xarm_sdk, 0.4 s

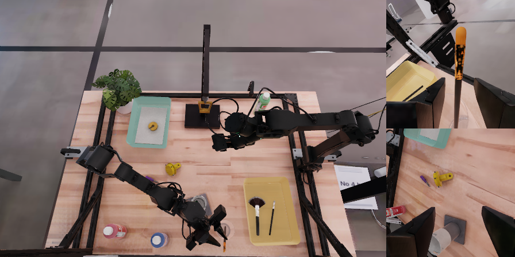R 7 -73 233, 2 59 -81, 33 -77 -55, 49. L -300 -75 129, -55 -75 -38, -61 67 -43, 31. Camera -296 12 1025, 43 2 -90, 1 -100 -1
right.set_servo_cartesian([6.7, -73.1, 232.8, -145.8, -12.1, 15.0])
right.set_gripper_position(520)
left.set_servo_cartesian([-299.8, -75.2, 128.7, -131.4, -55.1, 179.6])
left.set_gripper_position(328)

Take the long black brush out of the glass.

right.set_servo_cartesian([6.8, -73.0, 232.9, -145.8, -12.2, 15.0])
right.set_gripper_position(533)
left.set_servo_cartesian([-302.5, -80.2, 127.5, -131.3, -55.4, 179.8])
left.set_gripper_position(316)
